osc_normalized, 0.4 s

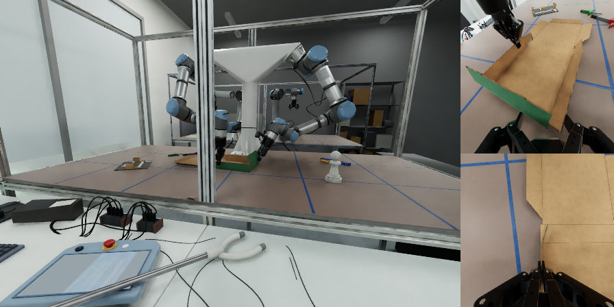R 546 -99 39, -8 -9 -99, -99 16 7, 4. L 369 118 29, 27 -47 -84, -94 -33 -12, 88. Camera 1688 256 341, -95 -23 -20, -24 97 0

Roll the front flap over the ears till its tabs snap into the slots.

[0.000, 0.000, 0.000, 0.000, 0.000, 0.000, 1.00, 0.043, -0.002, 0.005, 0.131, 0.038, 0.013, -1.00]
